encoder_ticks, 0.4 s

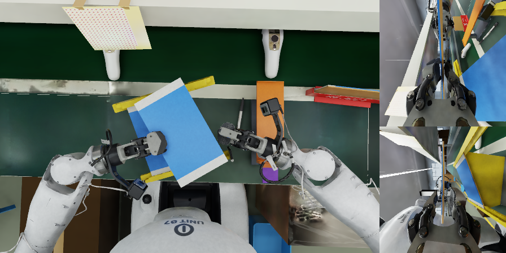R joints 86 21 -115 -122 50 -17 30, 304 -90 261, 35 94 0, 0 0 -100, 30. L joints 106 -55 -82 -122 151 3 50, 277 65 260, 28 -96 0, -1 0 -100, 6. Camera 298 -12 962, 3 1 -100, 0 -100 -1
3026,2288,740,663,2614,1857,2386,30,3254,1423,1111,663,3766,2081,2614,6

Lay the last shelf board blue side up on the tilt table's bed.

3134,2409,677,670,2549,1985,2372,30,3254,1423,1110,663,3766,2081,2614,0
